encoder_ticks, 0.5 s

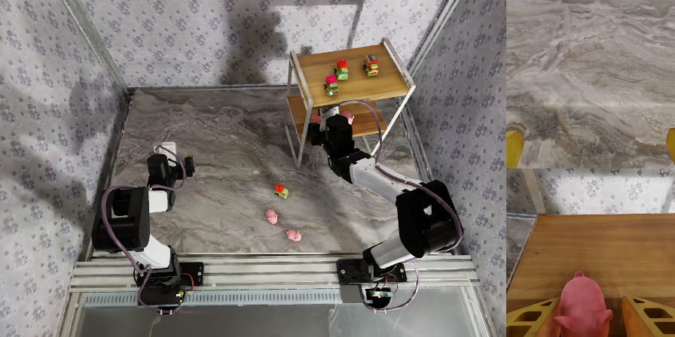R joints 22 88 49 15 11 4, 436 -167 178, 91 14 -40, 16 -99 0, 41. L joints 2 90 23 38 1 1, 381 325 61, 87 4 -49, 4 -100 -2, 93. Camera -149 33 951, 48 1 -88, -1 -100 -2
2295,3045,2607,2216,2176,2098,41,2068,3070,2307,2483,2058,2059,93

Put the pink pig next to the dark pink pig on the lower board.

2295,2960,2551,2176,2165,2097,42,2068,3070,2307,2483,2058,2059,93
